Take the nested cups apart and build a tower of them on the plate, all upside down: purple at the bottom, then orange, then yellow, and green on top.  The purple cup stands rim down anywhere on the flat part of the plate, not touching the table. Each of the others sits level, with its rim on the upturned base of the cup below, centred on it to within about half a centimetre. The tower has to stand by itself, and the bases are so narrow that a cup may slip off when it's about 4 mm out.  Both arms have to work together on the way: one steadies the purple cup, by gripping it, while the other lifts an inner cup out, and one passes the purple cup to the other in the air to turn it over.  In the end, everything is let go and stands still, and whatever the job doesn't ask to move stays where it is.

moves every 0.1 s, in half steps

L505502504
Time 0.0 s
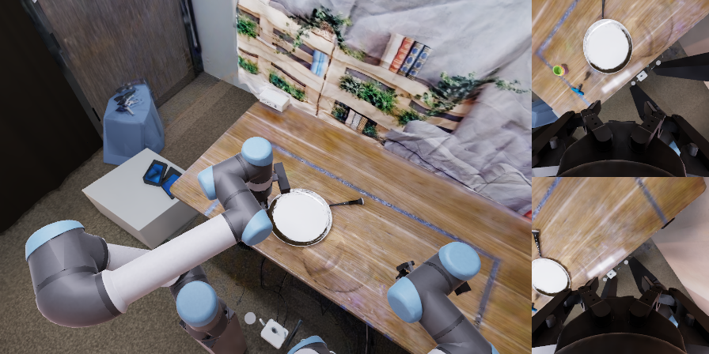C556 R598742311496600500526501403085 L497740379501600500523500403085

L520510515494500495500
L542522536489500488500
L564536565482502478500
L584554600478502469500
L594574639478504457500
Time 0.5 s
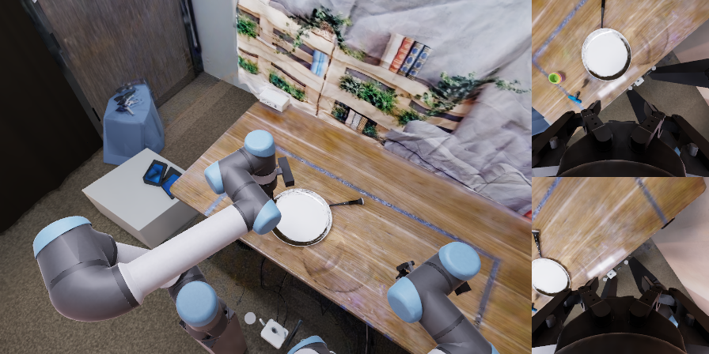C556 R598742311496600500526501403085 L504743385509599494523492403085

L593596681478504447500
L580616717484506438500
L553596679489504449500
L527610700496504445500
L494624716502504440500
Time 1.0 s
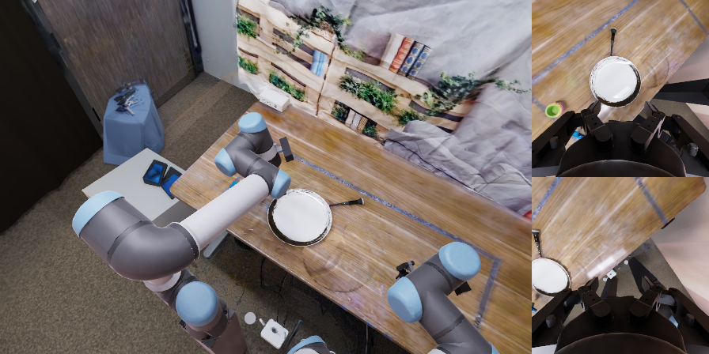C556 R598742311496600500526501403085 L515758413536592485516478404085

L486602673503502452500
L455620692510502444500
L424632696518500441500
L430608655516500453500
L402620657524500450500
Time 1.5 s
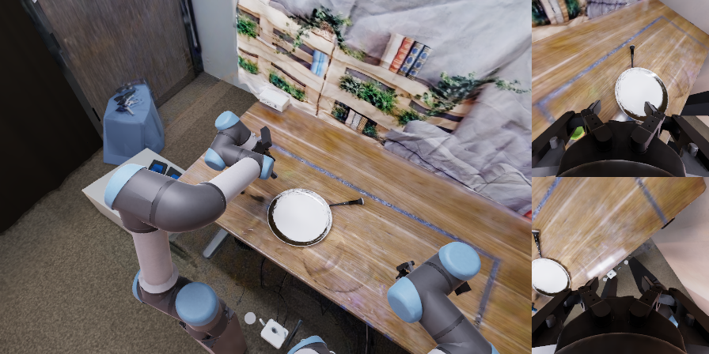C556 R598742311496600500526501403085 L509775442560579489509480402085

L380626646528498449500
L360632638534498450500
L352628619535496452500
L362612593533496460500
L390586562526496470500
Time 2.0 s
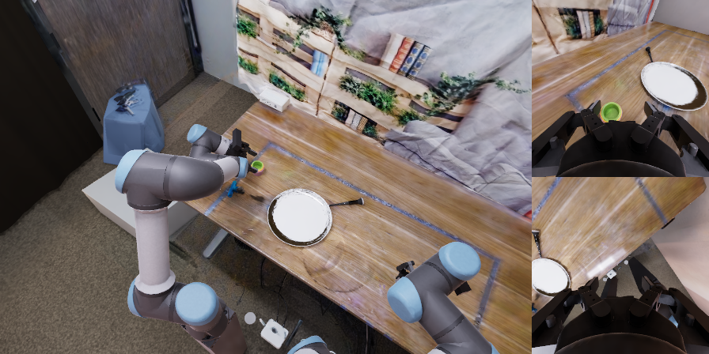C556 R598742311496600500526501403085 L490792461578563502507494400085

L426558537518496480500
L455536519509498489500
L477520509505498494500
L489512502
L494508499
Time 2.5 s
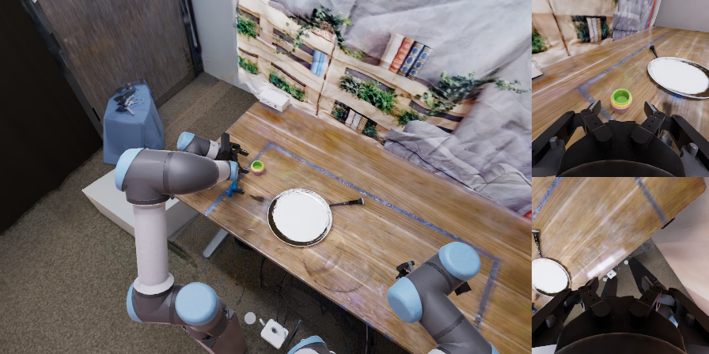C556 R598742311496600500526501403085 L483797465582557506508500400085

L497506499
L498506497
L498506497
L501504497
hold
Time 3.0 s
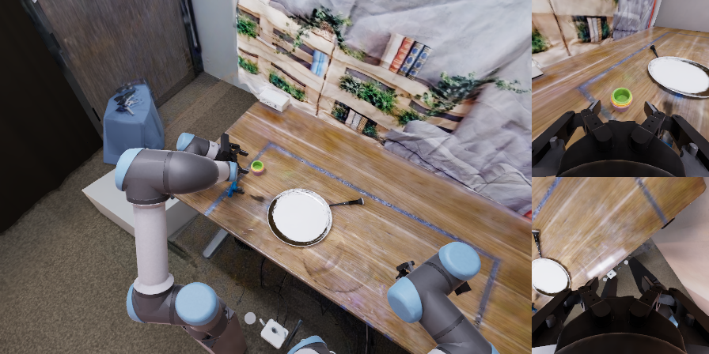C556 R598742311496600500526501403085 L483798465582557507508500400085

hold
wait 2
L507508500500500500491
L514518503500500500491
L514518503500500500491
L517522503
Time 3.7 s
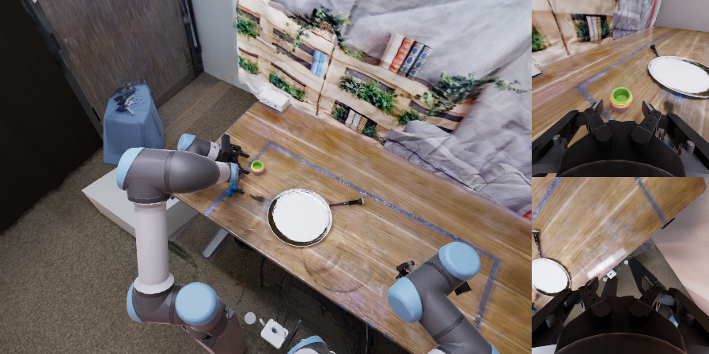C556 R598742311496600500526501403085 L484800465582557507508500400076

L518524505
L515522504
L518524505
L516522506
L516522506
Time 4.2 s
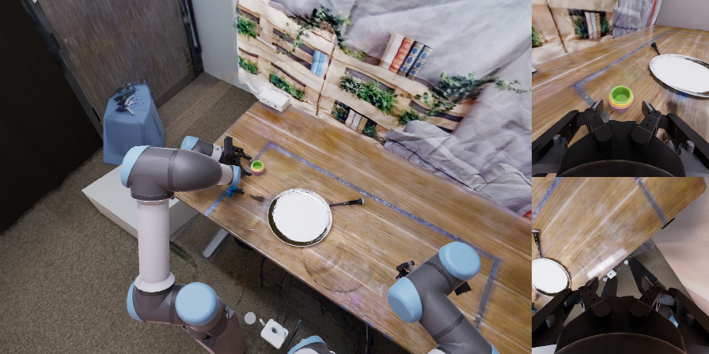C556 R598742311496600500526501403085 L486804465582557506508499400076

L515516507
L515516507
L515514507
L512514506
L512512506
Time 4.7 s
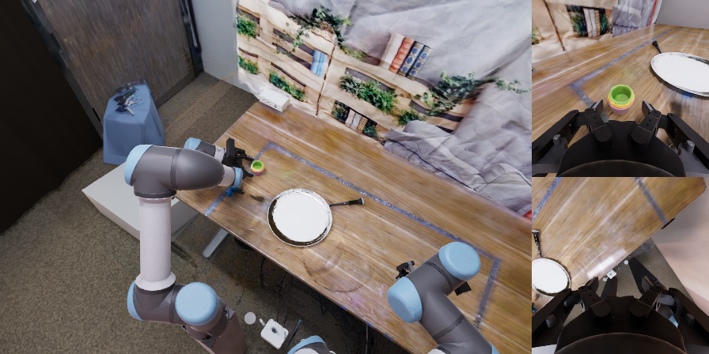C556 R598742311496600500526501403085 L488806465582557506508499400076

L512512506
L509508506
L509506506
L509506506
L509506506
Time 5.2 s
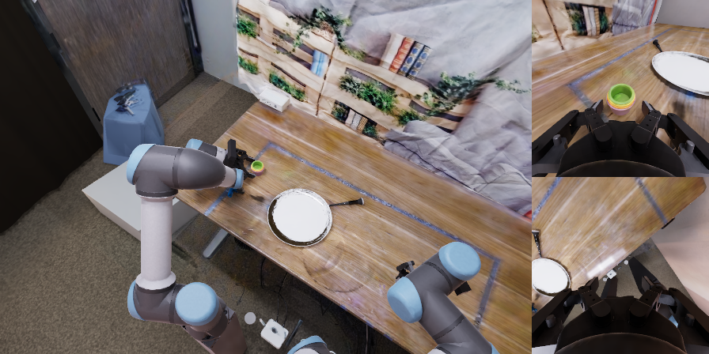C556 R598742311496600500526501403085 L489808465582557506508499400076

L509506506
L507506507
L507506507
L507504507
L506504505
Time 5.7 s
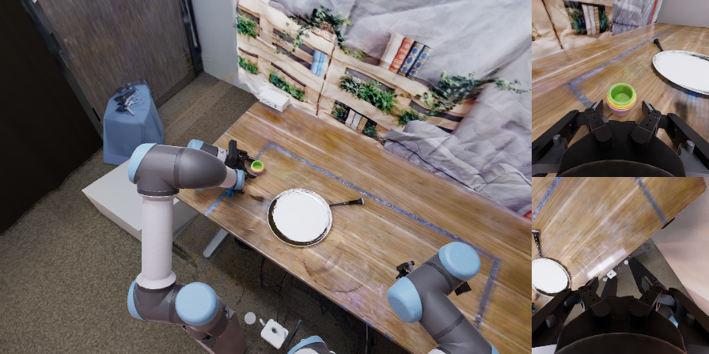C556 R598742311496600500526501403085 L490809466582557506508499400076

L506504505
L506504505
L506504505
L506504505
L506504505
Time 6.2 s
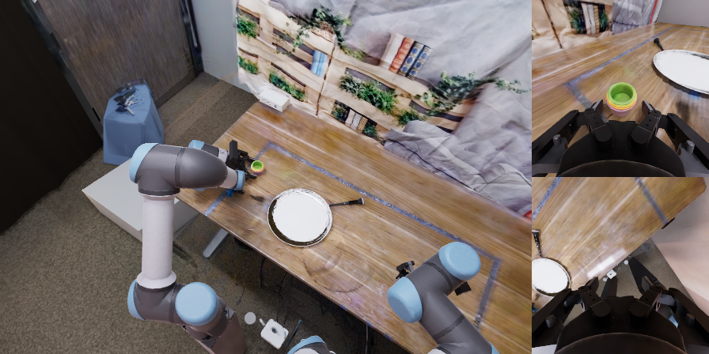C556 R598742311496600500526501403085 L490810466582557506508499400076

L507504507
L506502505
L506502505
L505500507
L503498505
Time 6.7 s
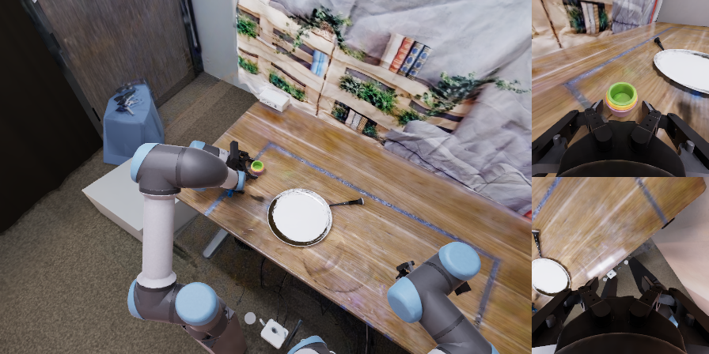C556 R598742311496600500526501403085 L491811466582557506508499400076

L503498505
L503498505
L502498503
L502498503
hold
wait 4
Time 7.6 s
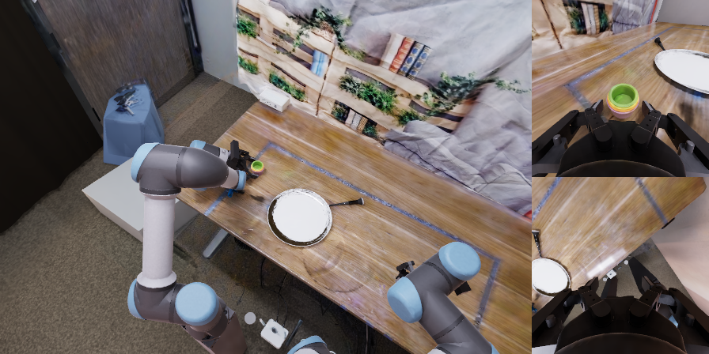C556 R598742311496600500526501403085 L491811466582557507508500400076

L500500500498500501460
L500502500498500501460
L500502500498500501460
hold
L500500500500500500460
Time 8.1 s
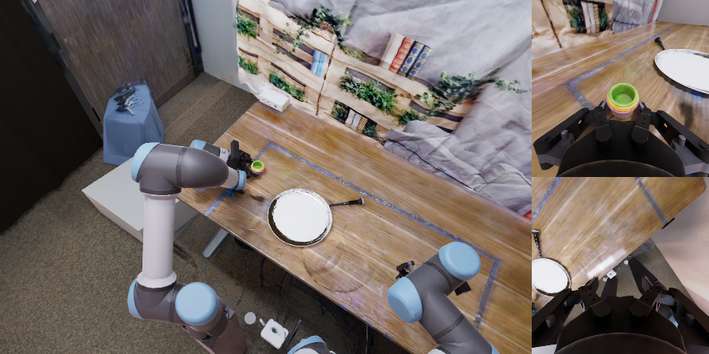C556 R598742311496600500526501403085 L491811466582557506508499400052

L500500500500500500460
L500494500500500500460
L500488500500500500460
L500478500
L500466500
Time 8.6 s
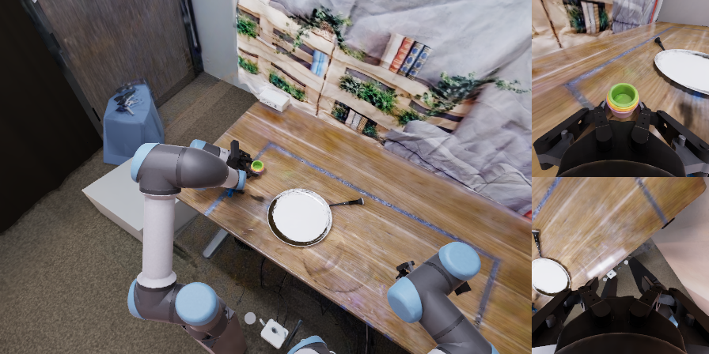C556 R598742311496600500526501403085 L491811466582557506508499400052

L500456500
L500452500
L500448500
L499448498
L499448498
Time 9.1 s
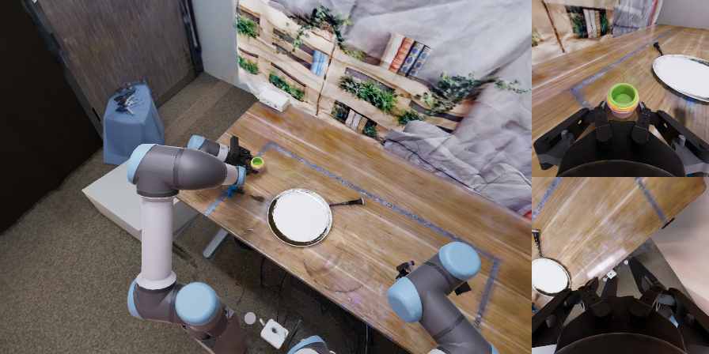C556 R598742311496600500526501403085 L491804467582557506508499400052

L499448498
L499458498
L499468498
L499478498
L499484498
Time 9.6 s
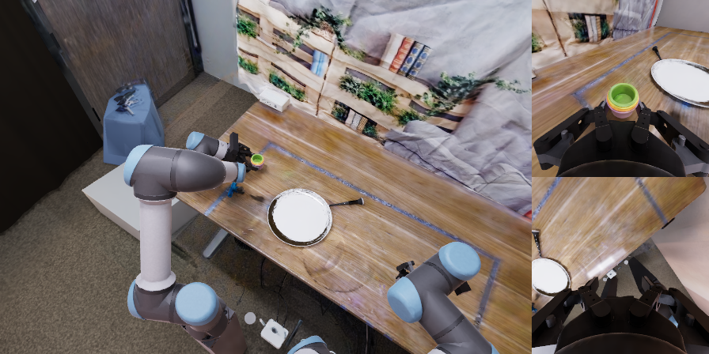C556 R598742311496600500526501403085 L491799467582557506508499400052

L499488498
L499492498
L499496498
hold
hold
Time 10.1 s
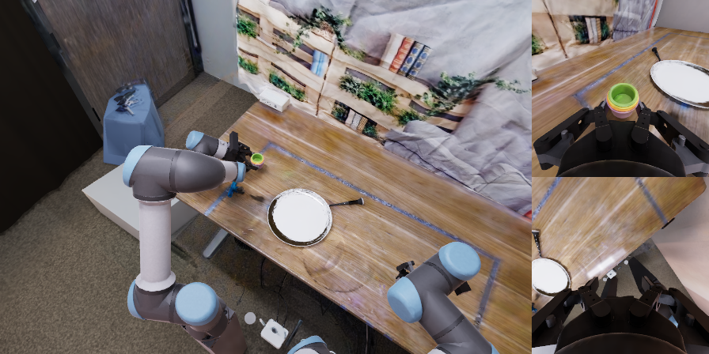C556 R598742311496600500526501403085 L491798466582557506508499400052

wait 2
L498504489
L492508457
L482516408
L474520353
L465522301
L460522263
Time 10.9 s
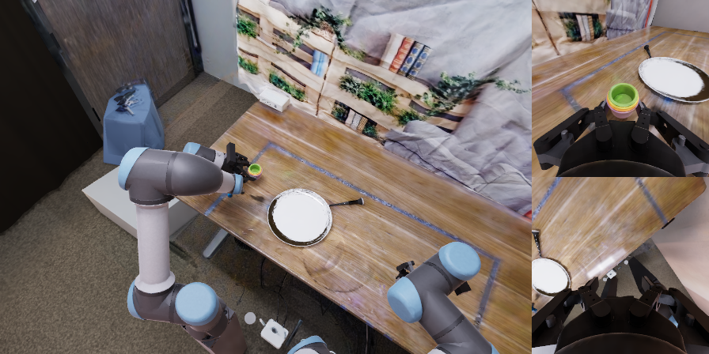C556 R598742311496600500526501403085 L489800451582557506508499400052

L457516241
L466510295
L468504303
L473500327
L479500357
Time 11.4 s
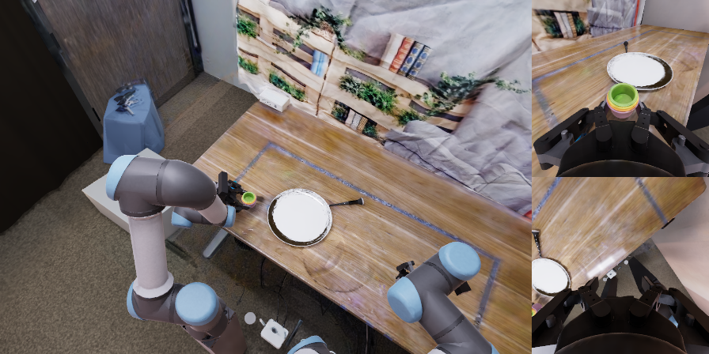C556 R598742311496600500526501403085 L483802419582557506508499400052

L486498398
L491498438
L494498467
L497500485
L498500494
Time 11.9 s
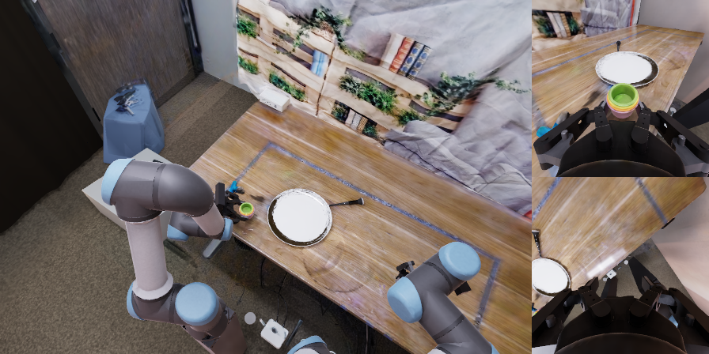C556 R598742311496600500526501403085 L482802408582557506508499400052

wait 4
R501500504
R500498522
R500494546500502500500
R499492579499504498500
R494490614
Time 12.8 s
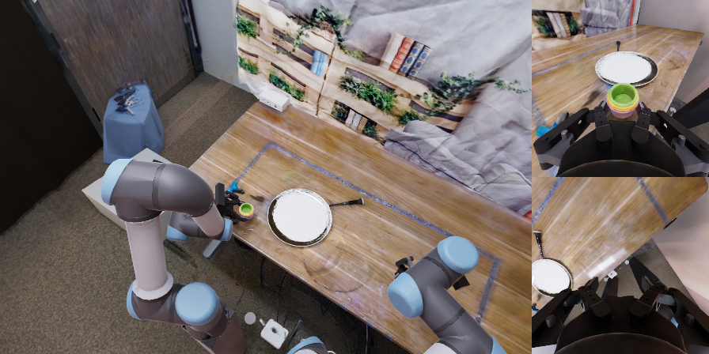C556 R597742316496600499525501403085 L482802408582557506508499400052

R482492651499506498500
R465498685499508498500
R440508719499510496500
R409522745499510496500
R419522697501508497500
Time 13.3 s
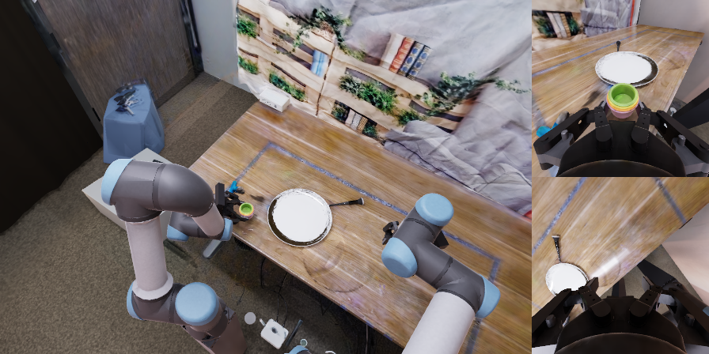C556 R592742343497600499521499402085 L482802408582557506508499400052

R388534711501508497500
R352550722501508497500
R373542678501508497500
R331560695501508497500
R289578697501510497500
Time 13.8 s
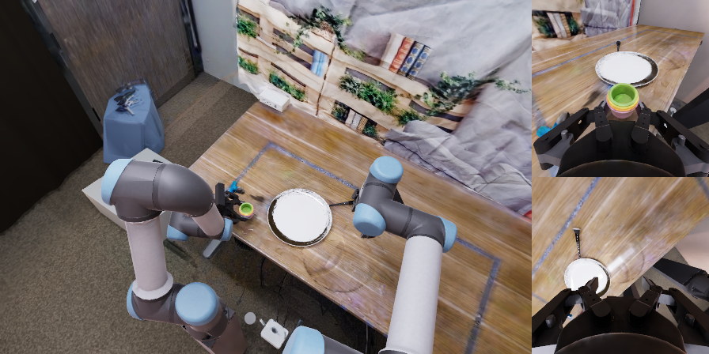C556 R573749373498600498517499401085 L482802408582557506508500400052

R322566657501508497500
R278584661501508497500
R331564614
R289582617502506499500
R249598612502506499500
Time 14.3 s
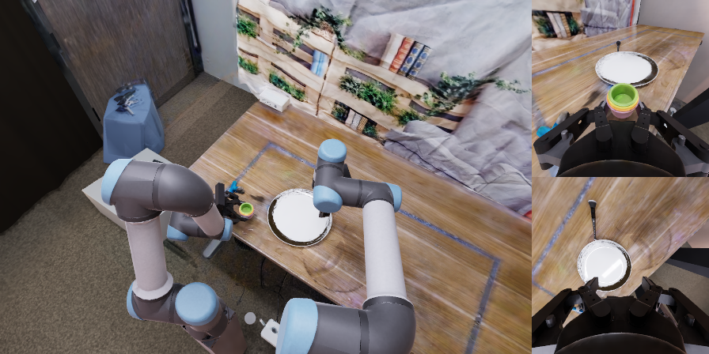C556 R543760395499600498513499401085 L482802408582557506508499400052

R291582588502506499500
R259596581502506499500
R248604565502506499500
R299582547
R291588535502506499500
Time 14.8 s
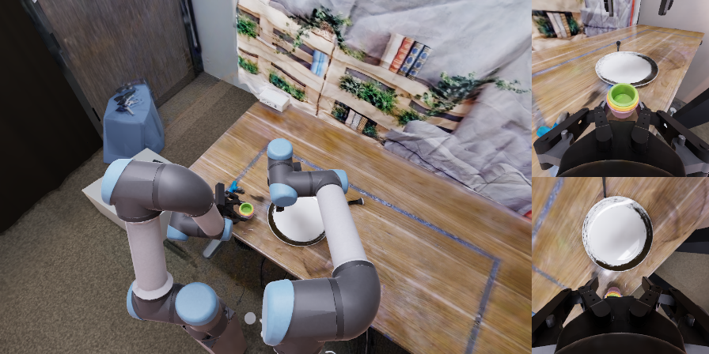C556 R509774406500600499510499401085 L482802408582557506508499400052

R303584522
R318578514
R352564507
R399544504
R439526503
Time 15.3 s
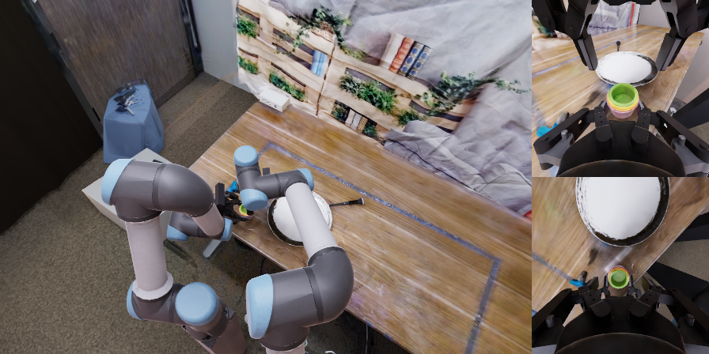C556 R485785408500600499508499400085 L482802408582557506508499400052

R468514503
R484506501
R492502503
hold
hold
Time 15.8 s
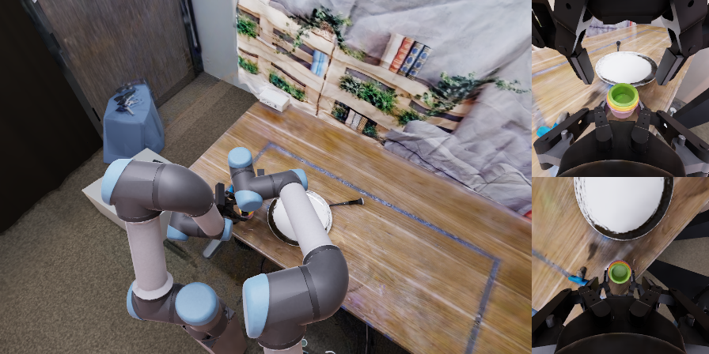C556 R481786408500600499508499400085 L482802408582557506508499400052

R506498501
R506498498
R506498498
R504498499
R504498499
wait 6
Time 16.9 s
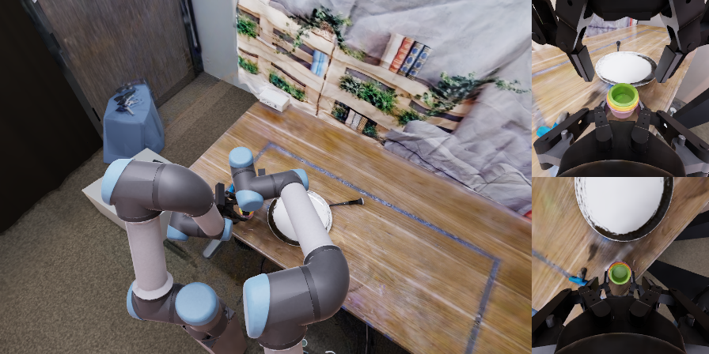C556 R482786408500600499508499400085 L482802408582557506508499400052

R500512500500502500487 L500512500
R500524500500502500487 L500522500
R500534500500502500487 L500534500
R500542500 L500540500
R500538500 L500532500
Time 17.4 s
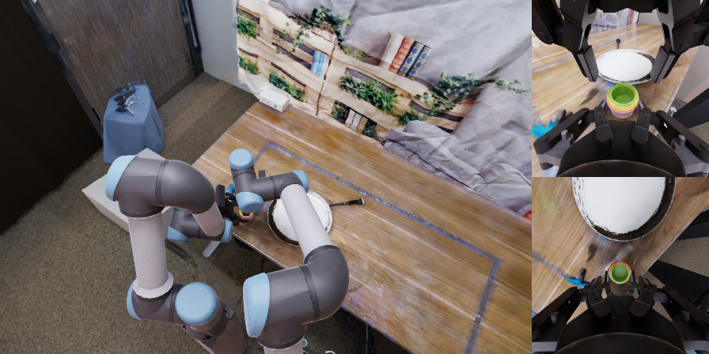C556 R482788408500600500508500400072 L482806408582557506508499400052

R501540502 L501530502
R501540502 L501526502
R501536502 L499522503
R501536502 L499518503
R503536501 L499514503
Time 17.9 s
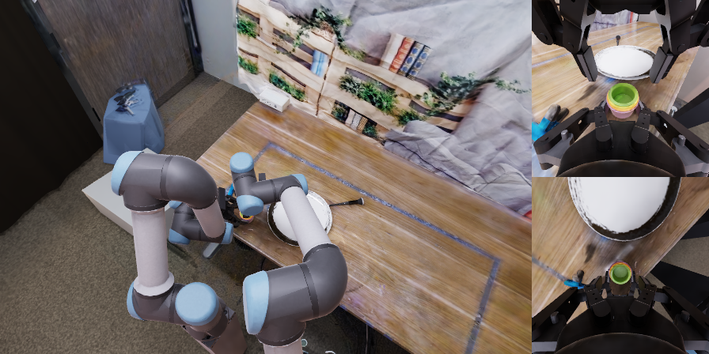C556 R482793409500600500508500400072 L482810408582557506508499400052

R503536501 L499510503
R502532499 L499508503
R500530500 L499504503
R500528500 L499504503
R500528500
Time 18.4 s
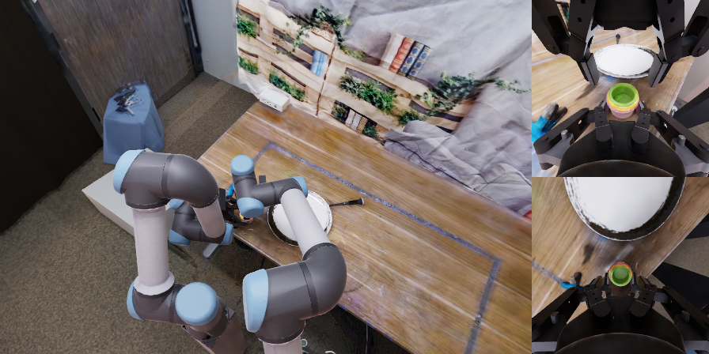C556 R482796409500600500507500400072 L482811408582557506508499400052

R500526500
R500526500
R500524500
R501522502
R501520502
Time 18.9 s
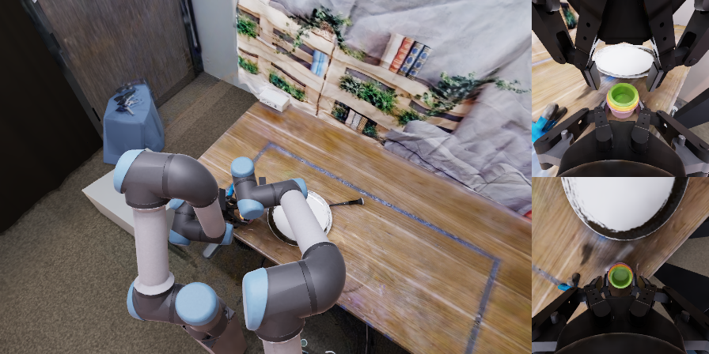C556 R482799409500600500507500400072 L482811408582557506508499400052

R503520501
R502518499
R502518499
R500518500
R500516500
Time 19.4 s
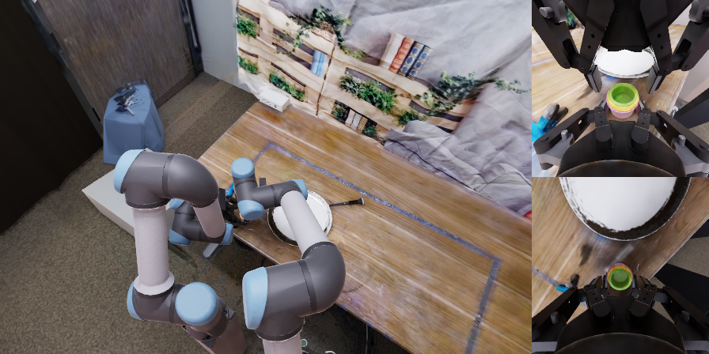C556 R483800409500600500507500400072 L482811408582557506508499400052

R500516500
R500516500
R500516500
R500516500
R500516500
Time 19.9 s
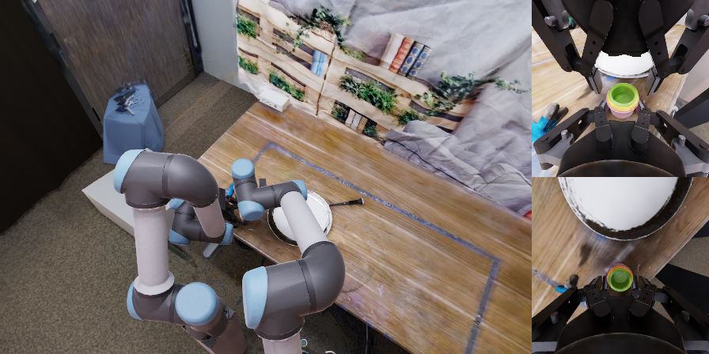C556 R483801409500600500507500400072 L482811408582557506508499400052

R500516500
R500516500
R500514500
R502512499
R502510499
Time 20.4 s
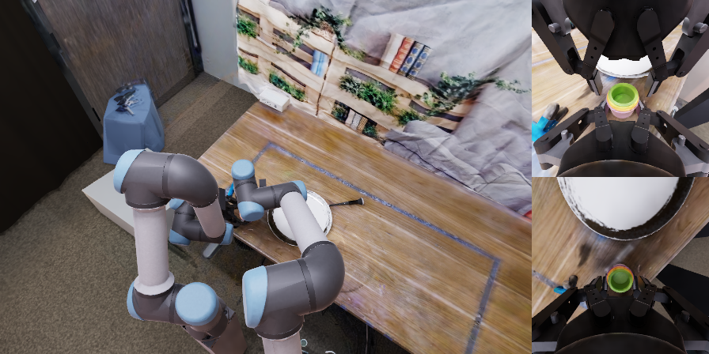C556 R483802409500600500507500400072 L482811408582557506508499400052

R502510499
R500508500
R500506500
R500504500
hold
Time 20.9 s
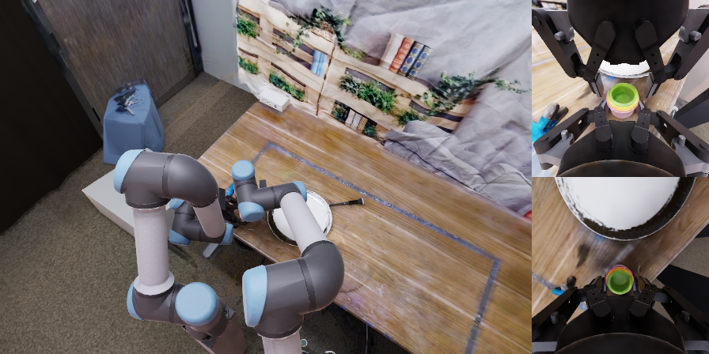C556 R483804409500600499507499400072 L482811408582557506508499400052

hold
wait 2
R499498503500500500494
R499498503500500500494
R499498503500500500494
hold
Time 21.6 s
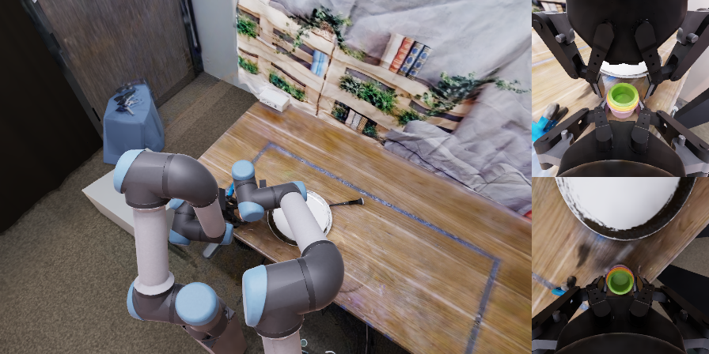C556 R483804409500600499507499400066 L482811408582557506508499400052

R498498501500500500477
R498498501500498500478
R500500500500498500478
hold
R500500500500500500491
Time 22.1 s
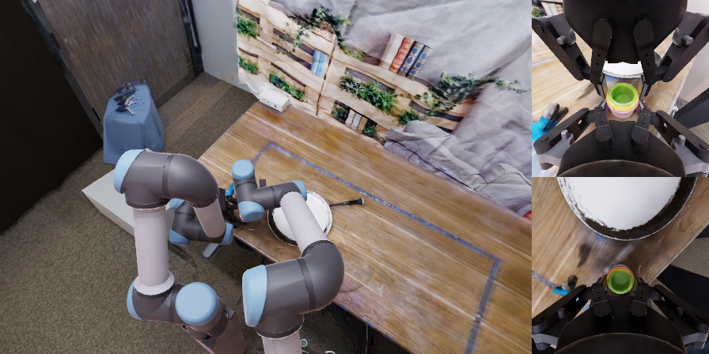C556 R483803409500600499508499400052 L482811408582557506508499400052

R499502498500500500491
R500502500500500500491
R500502500
R500490500
R500478500
R500466500
R500456500
R500448500
R498446501
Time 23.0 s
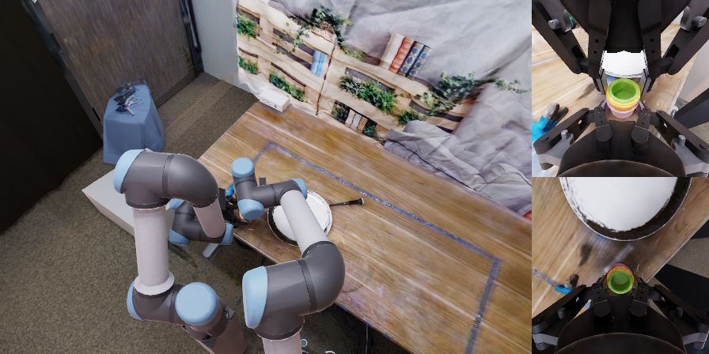C556 R483800409500600499508499400052 L482811408582557506508499400052

R498444501
R499442503
R499442503
R499440503
R499444503
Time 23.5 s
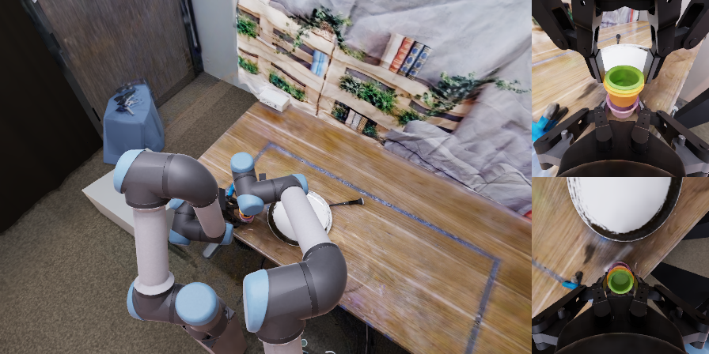C556 R483793409500600499508499400052 L482811408582557506508499400052

R498446501
R498456501
R498468501
R498476501
R498482501
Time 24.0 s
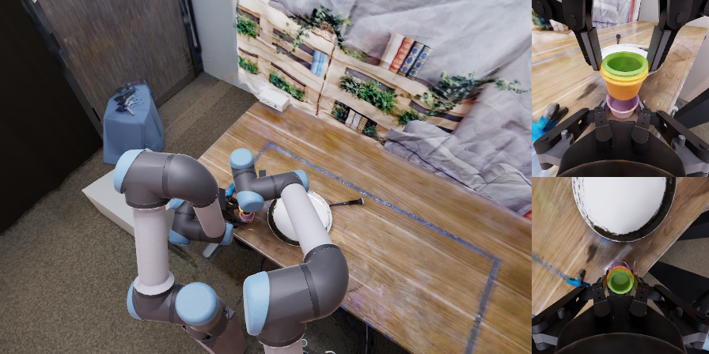C556 R483789409500600499508499400052 L482811408582557506508499400052

R499486503
R499488503
R498488501
R500492500
R500494500
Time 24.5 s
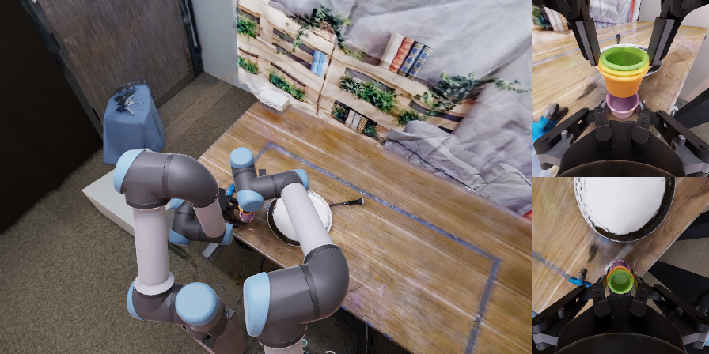C556 R483787409500600499508499400052 L482811408582557506508499400052

hold
hold
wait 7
L490498500
L477496499
L467494498
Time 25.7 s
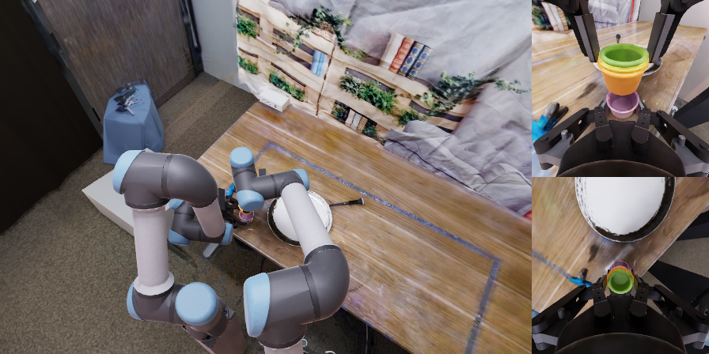C556 R483787409500600500508500400052 L481811408582557506508499400052

L460492498
L454490497
L456488499
L453488499
L452486501
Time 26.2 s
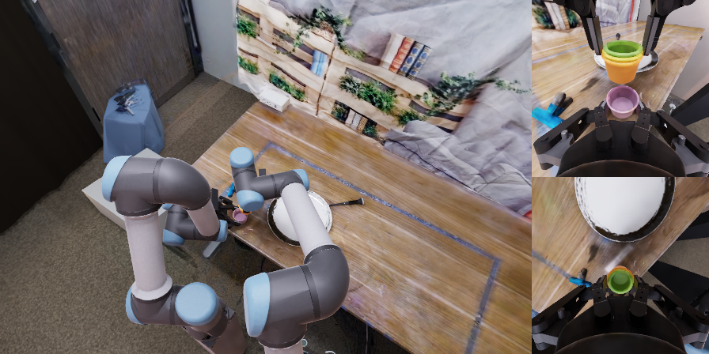C556 R483787409500600499508499400052 L474810407582557506508498400052

L452486501
R500512500 L452486501
R500520500 L452486501
R500528500 L453486503
R500536500 L458484502514508500490
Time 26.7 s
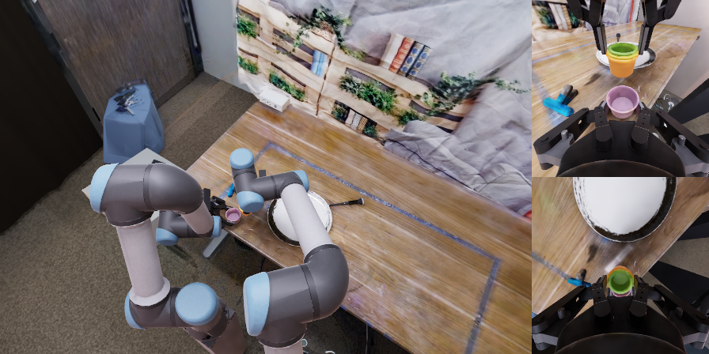C556 R483789409500600499508499400052 L467809406582557506508499400052

R500540500 L463480503525514497490
R500544500 L472476502538522498490
R500546500 L478472503548528496490
R500546500 L482470503555532496490
R500546500 L485468503558536496490
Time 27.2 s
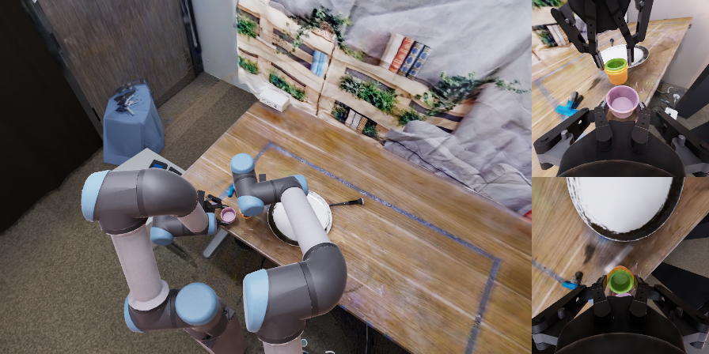C556 R483795409500600499508499400052 L463806406583555507497517401052

R500546500 L487466502560536495490
R500546500 L488464501561538497490
R498544501 L490464500563538496490
R498540501 L492462498563538496490
R498534501 L492462498563538496490
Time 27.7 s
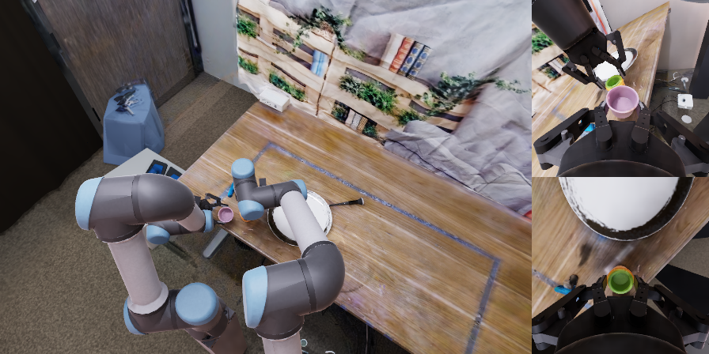C556 R483802409500600499508499400052 L462801405586551506479546414052

R500526500 L493462497563538496490
R500518500 L493462497563536496490
R500512500 L493460497563536496490
R500508500 L495460496563536496490
R500504500 L495460496563538496490
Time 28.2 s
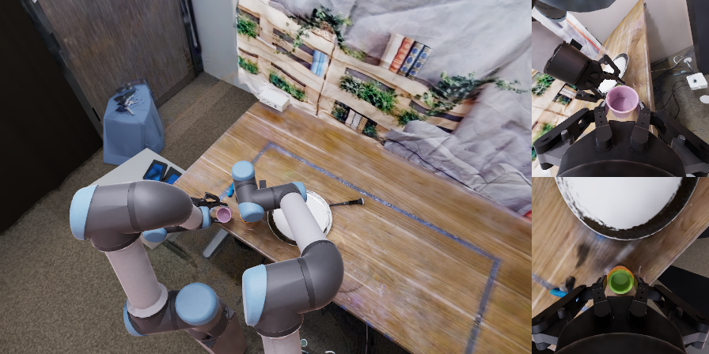C556 R483805409500600499508499400052 L461796404588547505466570438052

L495460496563538496490
L497460495561538497490
R500500500500500500533 L497460495561538497490
R500498500500500500533 L497462495560538495490
R500486500500500500533 L498462494561538494490
